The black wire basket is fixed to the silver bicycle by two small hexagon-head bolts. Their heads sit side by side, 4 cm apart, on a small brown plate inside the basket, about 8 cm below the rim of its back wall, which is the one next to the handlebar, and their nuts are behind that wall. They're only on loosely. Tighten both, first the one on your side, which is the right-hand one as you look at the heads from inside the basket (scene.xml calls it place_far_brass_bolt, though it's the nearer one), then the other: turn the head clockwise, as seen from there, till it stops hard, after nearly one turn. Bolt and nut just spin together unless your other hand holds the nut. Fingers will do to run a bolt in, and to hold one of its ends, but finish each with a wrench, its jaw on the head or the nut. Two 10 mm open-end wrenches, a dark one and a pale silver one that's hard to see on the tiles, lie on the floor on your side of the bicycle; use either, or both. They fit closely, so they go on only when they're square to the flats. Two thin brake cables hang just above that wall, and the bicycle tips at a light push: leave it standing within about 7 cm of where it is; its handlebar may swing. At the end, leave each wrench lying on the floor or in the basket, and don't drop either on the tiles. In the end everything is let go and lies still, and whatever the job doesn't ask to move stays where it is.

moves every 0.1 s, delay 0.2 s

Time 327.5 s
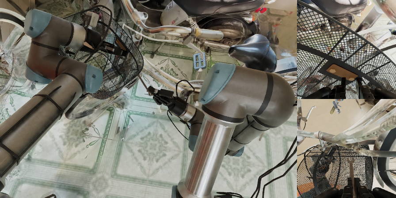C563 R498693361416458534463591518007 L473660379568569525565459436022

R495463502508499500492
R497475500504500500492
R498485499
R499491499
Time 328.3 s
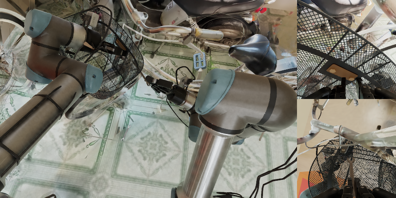C563 R495679364415454526463587532007 L473660379568569525565459436022

hold
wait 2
R499495505497494505492 L501500499
R497491511494489510492 L500500498500500501500
R495486516492485514492 L500500498
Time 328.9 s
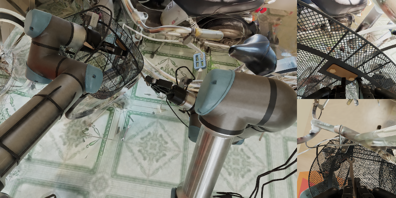C563 R495679363415454526463587532008 L473660379568569525565459436022

R493483519491483516492 L500500499
R492482518492486513492
R490482516495490509492
R492487512496494505492
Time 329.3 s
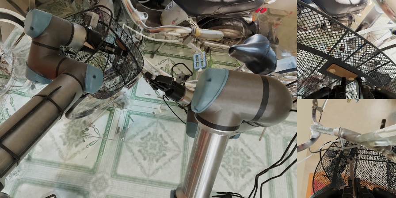C563 R494676366418447520451584523008 L473660379567569525566460436022

R495491508498497503492
R497495505
R499497502
R499498501
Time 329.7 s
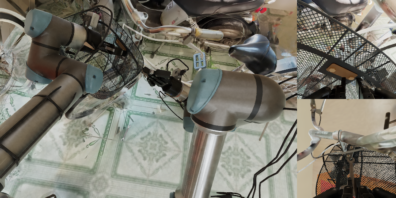C563 R492672369420443517445582516008 L473660379567570525566460436022

hold
hold
hold
hold
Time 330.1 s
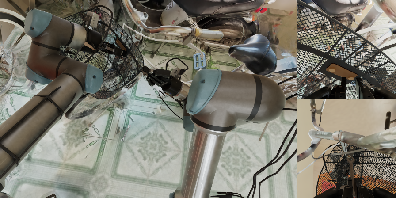C563 R492672370420442517444582516008 L473660379567570525566460436022

hold
R499498502
R497496505
R495494506
R494493506
R494493504
R494494503
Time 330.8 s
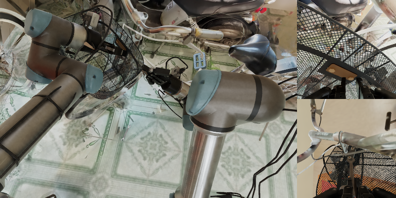C563 R491671371420442517445582516008 L473659379567570525566460436022

R496495501
R498496500
R499497499
R501497499
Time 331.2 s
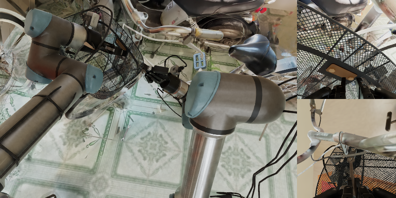C563 R490669372420442517445582516008 L473659379567570525566460436022

R501498498501503498492
R500498497502505496492
R499498497504509493492
R499499497506512490492
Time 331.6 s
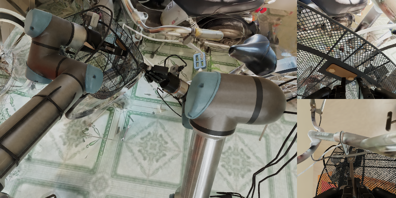C563 R490669371420443517445582516008 L473659379567570525566460436022

R498499497506511491492
R497500498505509492492
R497501498503506495492
R497501498502503497492
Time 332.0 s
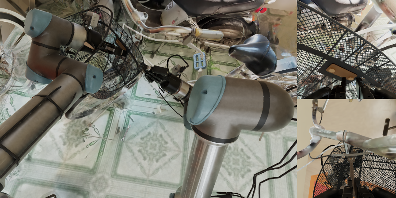C563 R489668371418447521452585524008 L473660379567570525566460436022

R498501499
R499501499
hold
hold
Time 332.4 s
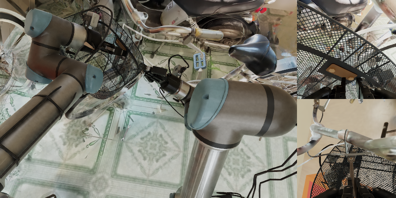C563 R489668371417450523456585528008 L473660379567570525566460436022

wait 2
L500499499
R500501501
L500499499500500500478
L500499499500500500478
R501500501 L499499500508502507478
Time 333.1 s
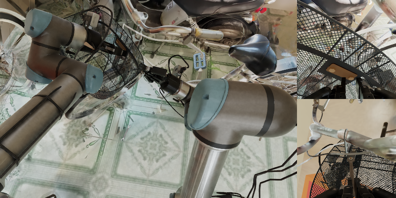C563 R489668370417450523456586528008 L473660379567570525566460436022

L499499501515504514490
L498500501522505521488
L498500501527506525490
L498500502529506528490
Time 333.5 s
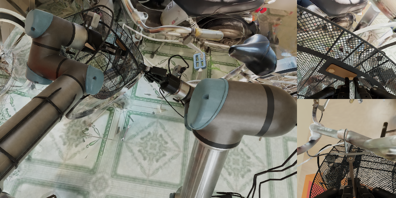C563 R489668370417450523456586528007 L473659379564571528567466434010

L498500501531507529490
L498499501531507529490
L498499501531507529490
L498499501531507529490
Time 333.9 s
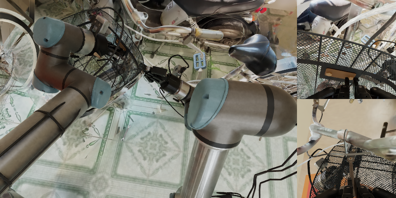C563 R489668371417450523456586528007 L473660379550575543567498426010

L498498501532507530490
L498498501532507530490
L498498501532507530490
L499497501532507530490
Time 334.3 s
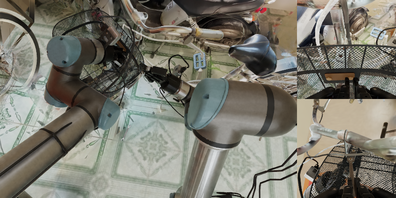C563 R489668371417450523456586528007 L472660380535571561559533427010

L499497501531507530490
L500498501523505522514
L500498501516503515512
L501500499498499498512
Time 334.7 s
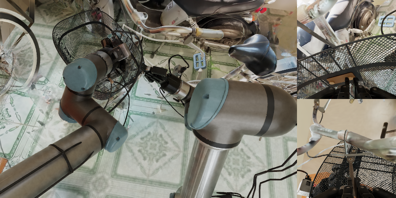C563 R489668371417450523456586528008 L472659380523560577543565437010

L502501498484496484512
L502502497471494473508
L501500497463492465500
L501500496459491462500
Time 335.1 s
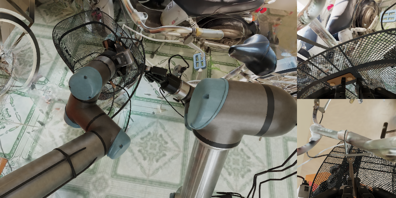C563 R489668371417450523456586528008 L472659380522558579541568439023

L501499495457491460500
L501499495456490459500
L502499496455490459500
L503498497455490458500
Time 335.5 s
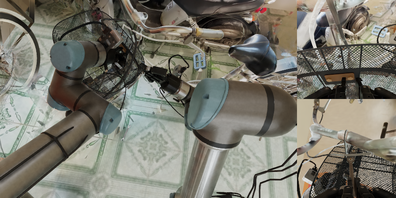C563 R489668371417450523456586528008 L472660379537572559560530426022

L504498499455490458500
L503498500466493468500
L502498500477495478500
L501498501487497488500
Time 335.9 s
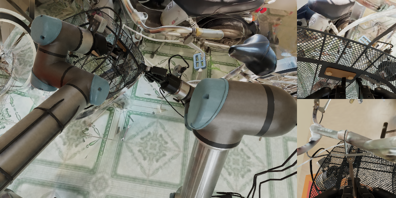C563 R489668371417450523456586528008 L473660379555575537568486428022

L500499501494499494500
L500500501497500497500
hold
hold
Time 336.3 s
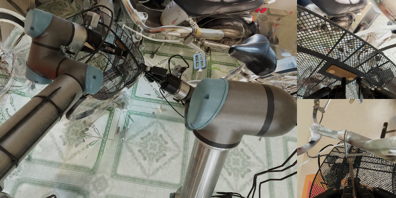C563 R489668371417450523456586528008 L473659378567570525566461436022

hold
hold
hold
hold
